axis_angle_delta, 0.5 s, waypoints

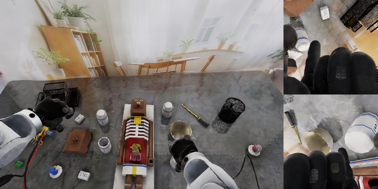R 335 -165 76, 1 -1 -100, -100 -1 -1, 53, tips -32 -116 220, -14 -178 207, -6 -114 116, 1 -118 100, 4 -112 83. L 434 272 172, 0 -16 -99, 100 -7 1, 30, tips -16 149 195, -7 178 188, -13 134 98, -5 130 90, 3 129 80. Camera 98 -12 714, 66 -1 -75, -1 -100 0

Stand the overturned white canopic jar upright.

right position: -0.1 0.1 -1.5; rotation: 0.27 0.95 -0.12 0.2; gripper: 5.2
left position: 0.0 0.0 0.0; gripper: 3.2; thumb: 0.0 0.0 0.0; index: 0.0 0.0 0.0
